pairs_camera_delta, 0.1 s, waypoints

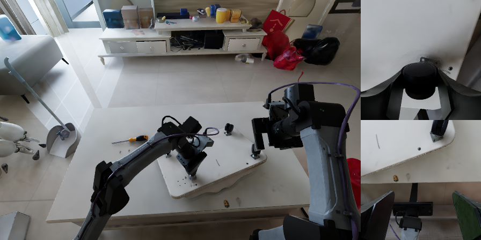R 310 94 594, 0 29 96, 100 -5 1, 87. L 46 210 730, 46 62 64, 49 43 -76, 48. Camera 800, -1 -68 -73

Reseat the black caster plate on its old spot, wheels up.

R: position x=+0 y=+0 z=+0 | L: position x=+1 y=+2 z=+5 rotation rx=+1.4 ry=+0.9 rz=-1.1 grip=-13
